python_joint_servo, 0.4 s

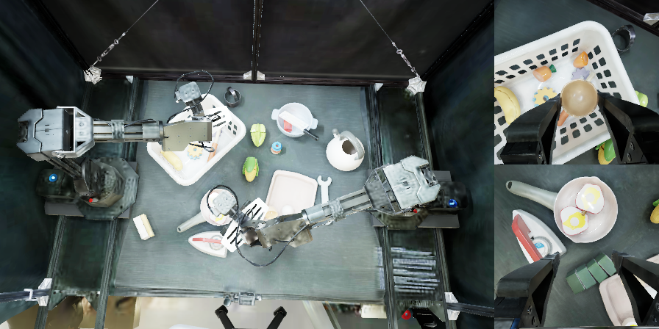R joints 19 25 -8 -27 60 70, -100 47 117, 29 36 -89, 78 -63 0, 59. L joints 11 3 14 -147 -78 65, 174 146 168, 51 13 -85, 42 -90 12, 38. Camera -233 18 1056, 30 0 -95, 3 -100 1
right.servo_j([0.328, 0.432, -0.146, -0.473, 1.055, 1.225])
right.gripper.move(0.059)
left.servo_j([0.195, 0.059, 0.250, -2.566, -1.358, 1.126])
left.gripper.move(0.038)

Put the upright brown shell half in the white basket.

left.servo_j([0.334, 0.221, 0.310, -2.643, -1.252, 1.059])
left.gripper.move(0.024)
